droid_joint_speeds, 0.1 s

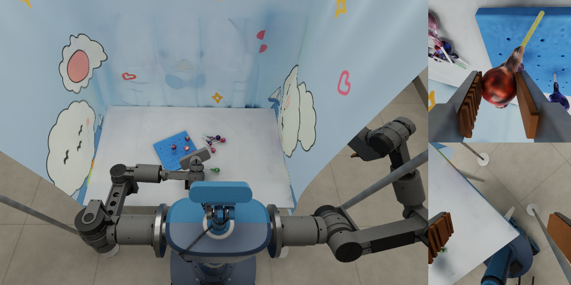R joints 54 19 -100 -70 -121 -100, 300 -494 382, 30 1 -95, -67 -71 -22, 68. L joints 13 91 -92 -39 98 63, 420 104 95, 61 9 -79, -38 91 -19, 23. Camera -174 26 1229, 50 -2 -86, 0 -100 2

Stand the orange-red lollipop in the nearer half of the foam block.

[0.00, 0.00, 0.00, 0.00, 0.00, 0.00, 0.00, 0.42, 0.15, 0.09, 0.77, 0.21, -0.24, 0.85]
